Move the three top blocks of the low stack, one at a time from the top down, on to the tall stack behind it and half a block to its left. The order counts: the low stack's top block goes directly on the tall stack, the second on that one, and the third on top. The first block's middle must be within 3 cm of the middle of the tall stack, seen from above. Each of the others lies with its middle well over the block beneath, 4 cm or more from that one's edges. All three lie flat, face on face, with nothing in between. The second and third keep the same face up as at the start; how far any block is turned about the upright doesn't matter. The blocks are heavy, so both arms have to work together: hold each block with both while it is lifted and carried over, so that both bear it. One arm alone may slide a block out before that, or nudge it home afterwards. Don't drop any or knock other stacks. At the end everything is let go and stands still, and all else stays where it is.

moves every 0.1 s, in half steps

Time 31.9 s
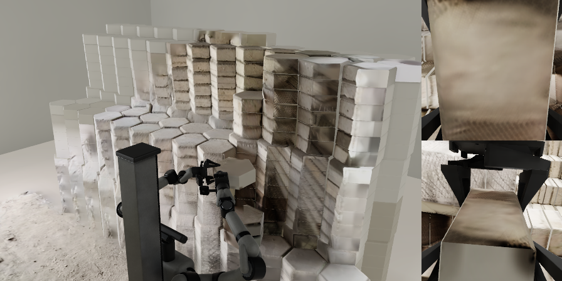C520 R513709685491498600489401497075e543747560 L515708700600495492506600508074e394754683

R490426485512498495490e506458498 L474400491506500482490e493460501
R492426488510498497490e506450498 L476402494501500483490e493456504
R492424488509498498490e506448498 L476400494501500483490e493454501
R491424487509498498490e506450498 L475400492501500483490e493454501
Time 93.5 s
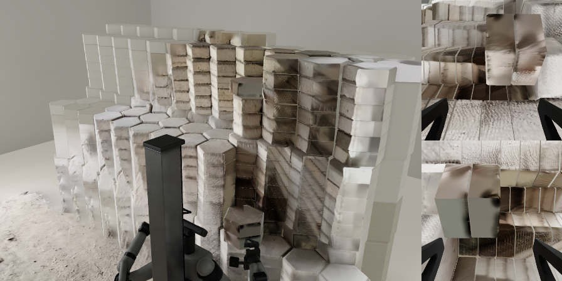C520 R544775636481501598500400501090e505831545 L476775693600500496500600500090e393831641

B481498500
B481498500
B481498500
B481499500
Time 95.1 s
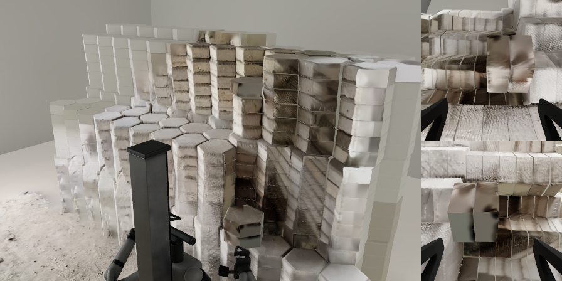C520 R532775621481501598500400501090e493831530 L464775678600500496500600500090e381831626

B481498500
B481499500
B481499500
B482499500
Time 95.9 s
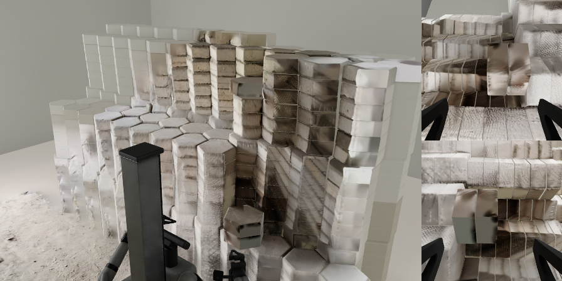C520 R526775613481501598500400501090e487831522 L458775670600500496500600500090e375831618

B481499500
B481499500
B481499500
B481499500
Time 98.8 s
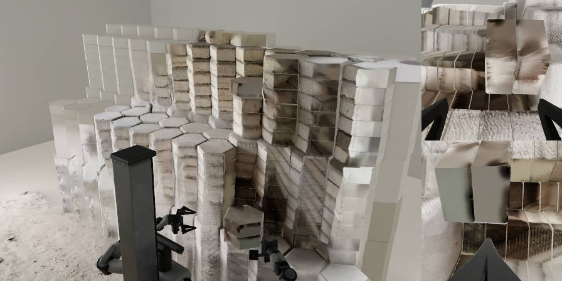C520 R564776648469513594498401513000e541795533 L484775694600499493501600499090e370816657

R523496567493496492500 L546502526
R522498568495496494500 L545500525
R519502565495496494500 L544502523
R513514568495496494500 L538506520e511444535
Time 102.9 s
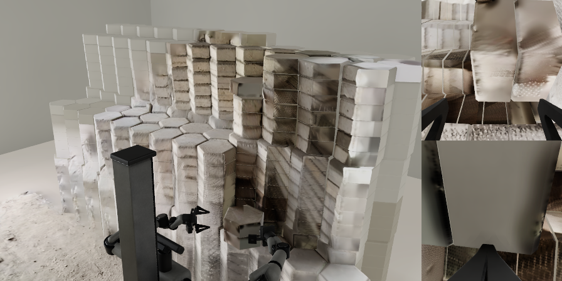C520 R567781684474516595497401515000e549770560 L501779701600499492501600500090e376798671

R411498495499498498500
R401498493499494498500
R394498494497492497500
R391498497497490497500
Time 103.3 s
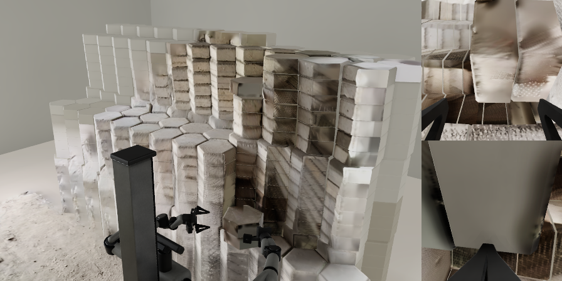C520 R565781682486516598500401516000e548772553 L501779701600499492501600500090e376798671

R390498498499490496500
R390498498499490496500
R385498499499490496500
R385498502497490497500
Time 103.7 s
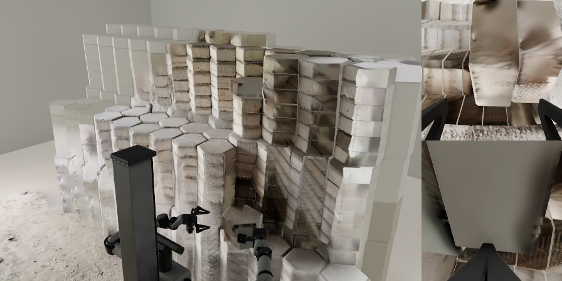C520 R560781680499516599503401516000e547775546 L501779700600499492501600500090e376798671

R385500502496490495500
R386500504498490494500
R388500503499490493500
R389500504499490493500e497502503
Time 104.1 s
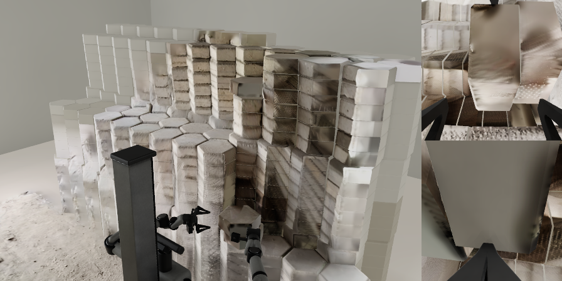C520 R556781679508517598505402517000e546776544 L501779700600499492501600500090e376798672

R391500506499492493500e498502507
R403502505499494493500
R424502508499492493500
R426502509499490493500
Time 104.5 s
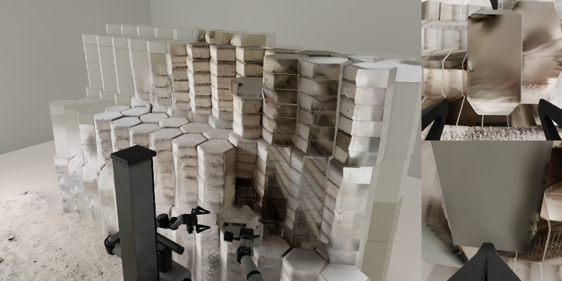C520 R549781678516518597507402517000e546776544 L501779700600499492501600500090e376798671

R419502510499490493500e502496517
R413502510499490493500e502496520
R424504511499486493500
R403494516502488490500e501484528
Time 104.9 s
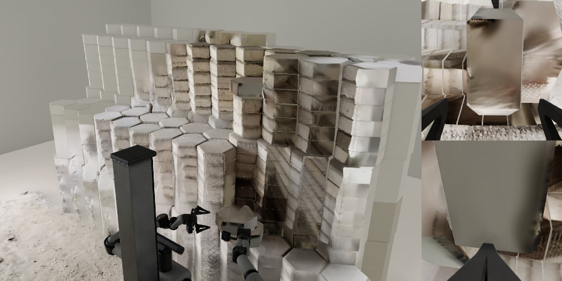C520 R545781678520519596508402517000e546776546 L501779700600499492501600500090e376798671

R410498515501492492500e502486530 B500501506
R426502512502490493500 B500501505
R438500512501488492500
R443502511501484492500
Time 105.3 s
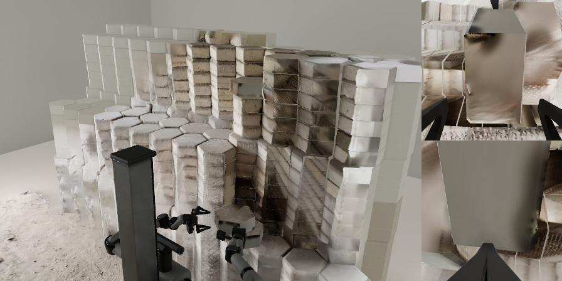C520 R541781678523518595508402517000e546775548 L502779700600499492501600500090e377798672

R441502512499484493500
R440500513499484493500
R500500500500500500500
R500500500500500500500 B500501505
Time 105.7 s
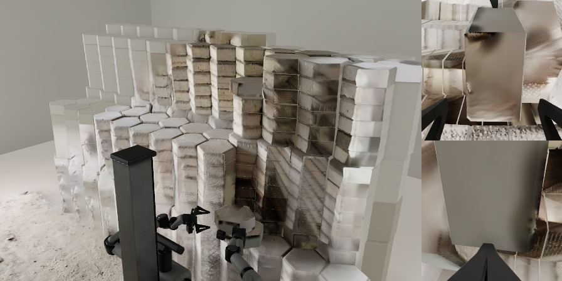C520 R541781678524518595509402517000e546775549 L501779701600499492501600500090e376798671

hold
hold
hold
R496502501
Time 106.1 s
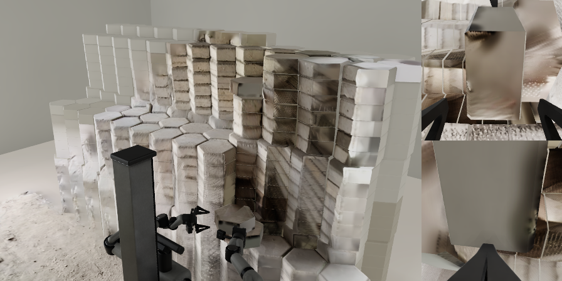C520 R542780678524518595509402517000e546776548 L501779701600499492501600500090e376798671

R496502501
R494502502
R497502503
R497502503
R496502501
R496500501
R483500475503492497540
R471500448506488498540
R475500453506490498540
R462502475509486498540 L501502502
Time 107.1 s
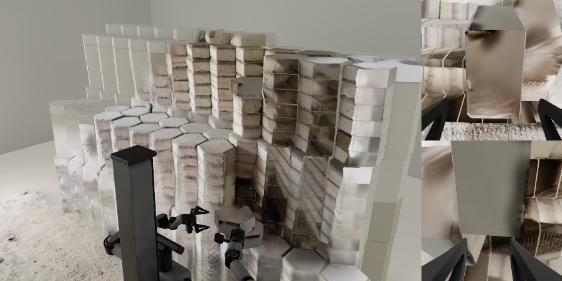C520 R538779672519515597507401514042e544782541 L500779701600499493501600500090e376798671

R437506485510480496540 L503502503
R450508491506484498533 L503502503
R457512508507486499517 L505502512
R448504519510482497506 L507502518500502500500
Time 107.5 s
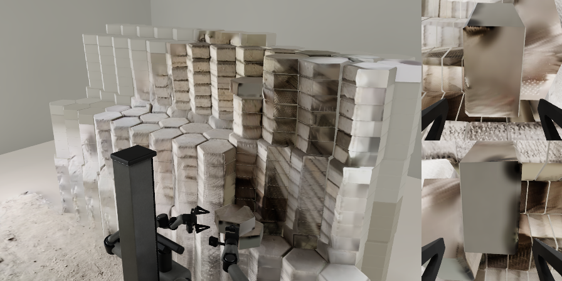C520 R527779671507508599504400508088e543788540 L501780703600499493501600499090e376797672

R442506521507480496500 L509502516
R457504521506486498500 L511500509
R470502523506490498500 L511500509
R474504522505490496500e512472529 L509502511
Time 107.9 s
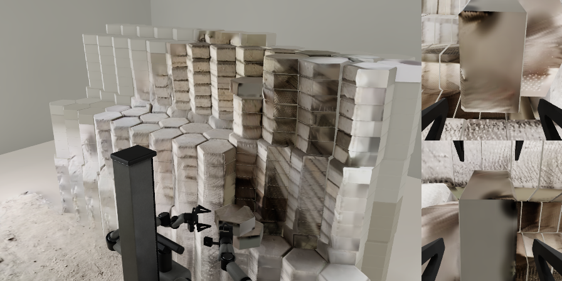C520 R520779675499504600502400504088e545785545 L503780706600499493501600499090e378793674

R477504517503490497500e510472523 L508500509
R475496511505492496500 L505500506
R475500508503492497500 L504500505
R481506509502494499500 L505500503
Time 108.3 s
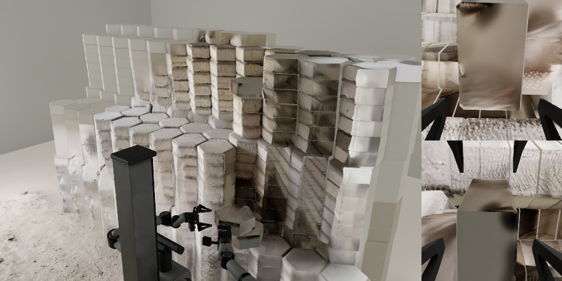C520 R517779677495502600500400502088e546781548 L503780707600499493501600499090e379791675

R482504510502494499500 L504500505
R484502512503494500500 L504498505
R488502510 L504498505
R491506505
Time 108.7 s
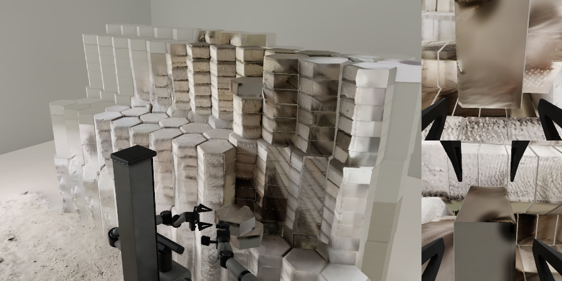C520 R515778679492500600500400500088e547780551 L504781709600499493501600499090e380790676

R494506502
R496506501
R496504501
R497504500
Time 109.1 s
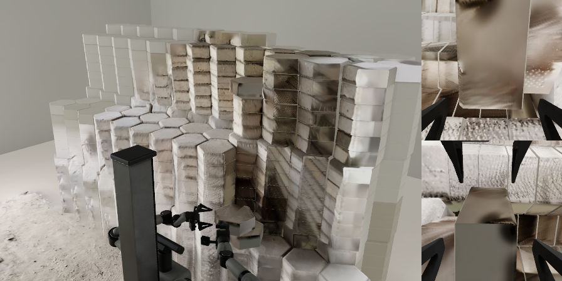C520 R515779679492500600500400500088e547780551 L504780708600499492501600499090e380789676

R497504500
R497506500
R497504500
R497504500
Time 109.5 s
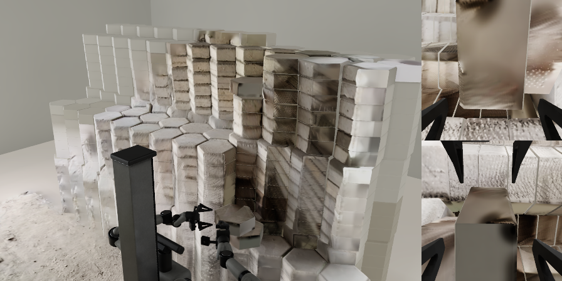C520 R515779680492500600500400500088e547780551 L504780708600499492501600499090e381789676

R497504500
R498504501
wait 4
R502502514 L516502500
R505502527 L530502501
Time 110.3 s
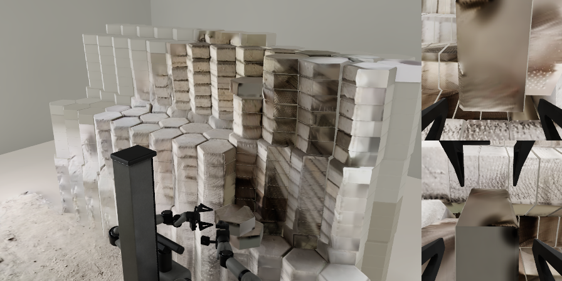C520 R514779680491500600500400500088e547779552 L505780708600499492501600499090e381788677

R507502533 L538504499501502502500
R505502530 L535502501
R503502521 L524504503
R503502516 L520504501
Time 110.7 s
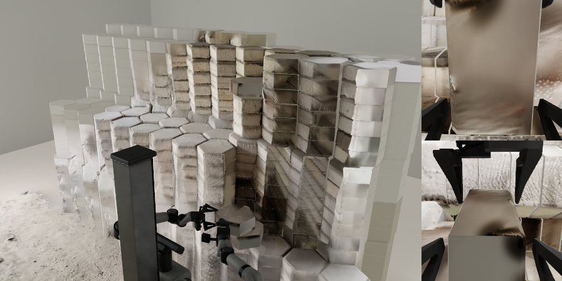C520 R515779686491500600500400500088e548777558 L512780708599499490501600500090e386781680

R505500515 L518502506
R506500516e500486518 L518504503
R505500515e500486516 L514504504
R499496514 L514504504e511510504
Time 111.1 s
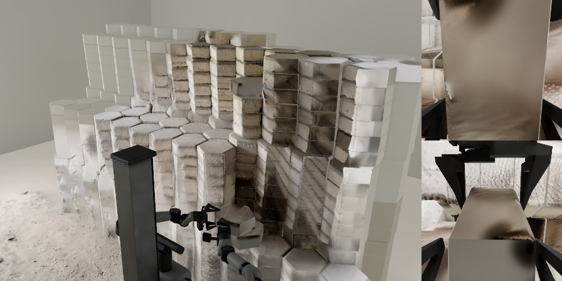C520 R516780689492501600500400501088e548775561 L515779708599499490501600501090e390778681

R499494514 L514504504e512512505
R499498511 L511514504
R499498508 L507512502
R501498504500502500460 L504504505500498500460
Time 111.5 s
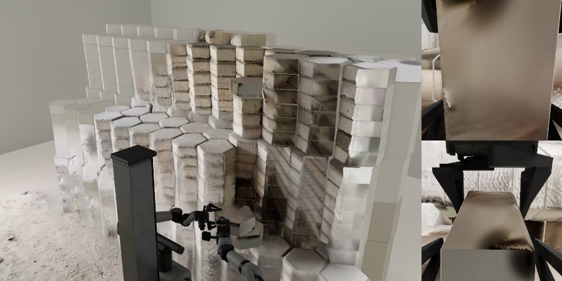C520 R515780691491500600500400500088e548774563 L517779708599499490501600501090e391778682

R501498502500502500460 L501504504500498500460
R503498500500502500460 L501502504499500498460
R503500500500502500460 L501502504499498498460
R503498500500502500460 L501502504499498498460
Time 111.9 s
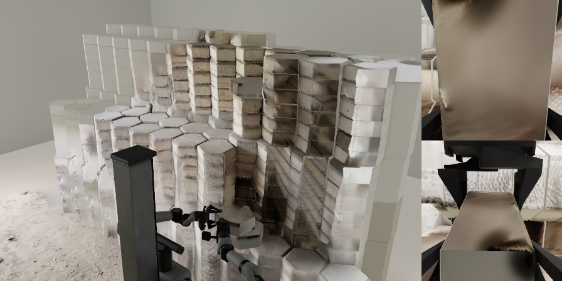C520 R515780691491500600500400500073e548774564 L517780708599500490500600501073e391778682

R503500500500502500460 L498502504499498498460
L498502504
L498502504
L500502503
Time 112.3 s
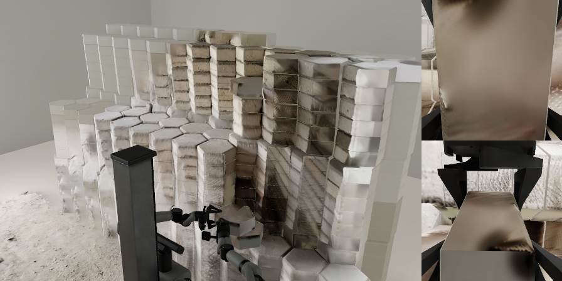C520 R515780691491500600500400500073e548774564 L517780708599500490500600501073e391778682

L500502503
L500502503
L500502503
L500502503
L498502504
R500498500500500494490 L500498503500498494490
R500496500501500492490 L500492503501498492490
R500492500504500489490 L500486503502500487490
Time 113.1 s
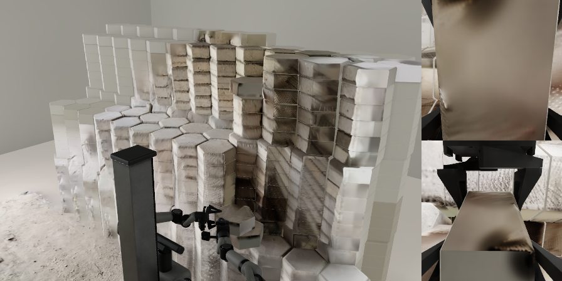C520 R515780692492501600498400501073e548773564 L517780708599498490502600500073e391778682

R499490498504498486490 L500482503504500486490
R499488498505498485490 L500476503504498486490
R499486498507498486490 L498472504504498486490e500514500
R499484498508498485490 L498468504505498485490e503514500
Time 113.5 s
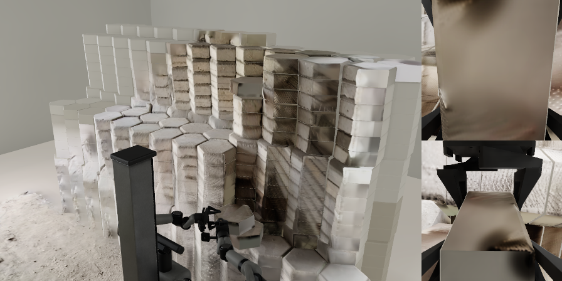C520 R514780692491502600492400501073e548772564 L516780708599491490509600499073e391780682

R499480498507500484490 L498464504507498484490
R499474498507500484490 L500458503507498486490
R502470499508500485490 L500450503508498488490
R502462499508500488490e499504493 L500442503509498489490
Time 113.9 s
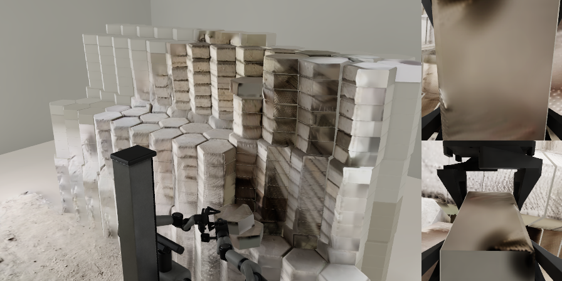C520 R514780692491503600488401502073e548771564 L516781708599487491513599498073e392782682

R500454497509500489490e498504491 L500434503509498489490
R500446497511498491490 L497428503511498491490
R499440496512498490490 L497420500512498490490
R499434496513498491490 L497414500512498490490
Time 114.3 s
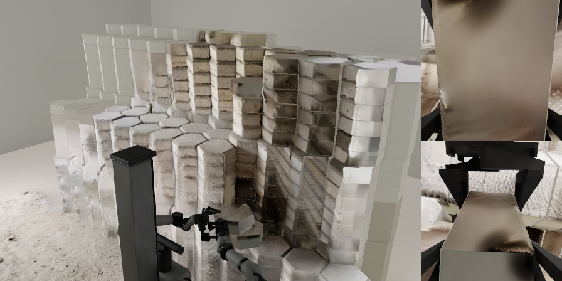C520 R514780692491506599487401504074e548772564 L516781708599489491511599497073e392781682

R496426495513498491490 L494408500511498488490
R496420495515498490490 L494402500511498485490e499494496
R493416495517498489490 L492396499513498484490e498494494
R492410494519498489490 L489390499513500481490
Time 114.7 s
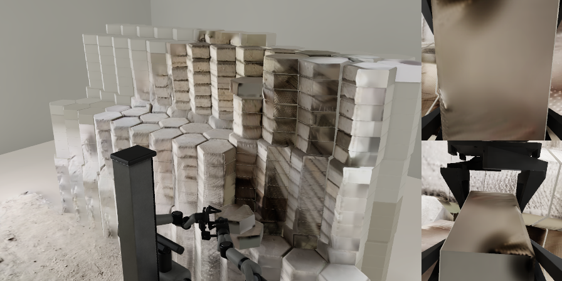C520 R515779692492509599489401508074e548771563 L517780708599492491507600496073e391782682

R491406492521498488490 L487384498514500480490
R491404492521496488490 L487382498516500479490
R491402492522496486490 L487378498516498479490
R491402492525496486490 L486380499517498477490
